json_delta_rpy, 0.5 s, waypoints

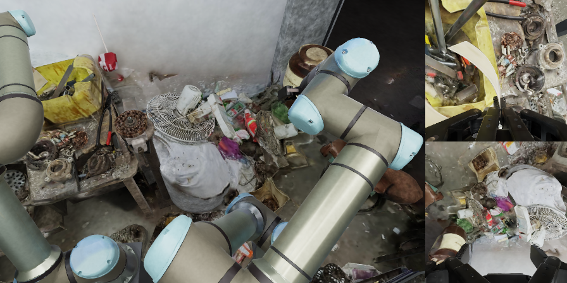R 375 -338 414, 48 2 -88, 0 100 2, 88. L 611 669 292, -5 2 -100, -100 -5 5, 3. Camera -161 -45 1002, 56 -3 -83, -6 -100 0

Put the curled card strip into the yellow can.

{"left": {"position": {"x": 81.8, "y": -45.9, "z": -1.8}, "rotation": {"roll": -1.2, "pitch": -2.7, "yaw": 16.8}, "grip": 0.00}}
